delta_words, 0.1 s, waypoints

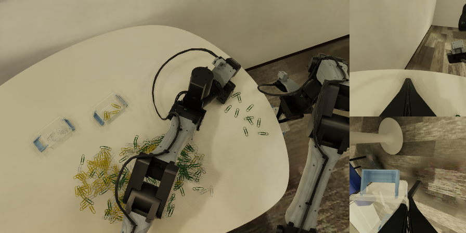R 313 1169 461, -46 86 -21, 83 50 26, 2. L 166 1086 575, 64 33 69, 72 3 -69, 0. Camera 1100, 0 93 37, 100 0 0

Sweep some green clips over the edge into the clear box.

R right 0 tipaway 0 close 2 L right 19 down 41 near 31 tipnear 4 ccw 1 tipleft 2
